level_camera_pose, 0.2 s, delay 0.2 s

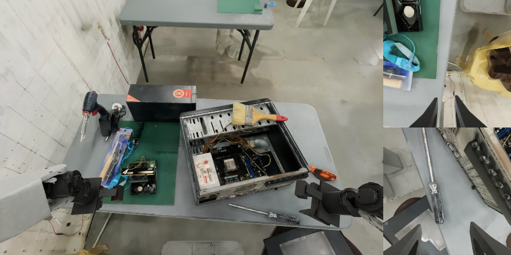R 350 633 113, -26 95 16, 38 -5 92, 52. L -310 663 126, -1 100 0, 7 0 -100, 19. Base. Head 0 58. Camera 840, 0 85 53, 100 1 0
R588658278474595516538495592052 L422666282499600500507500400019 B500500500 E500500

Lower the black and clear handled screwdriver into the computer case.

R591666273480598505524500597053 L422666282499600500507500400020 B500500501
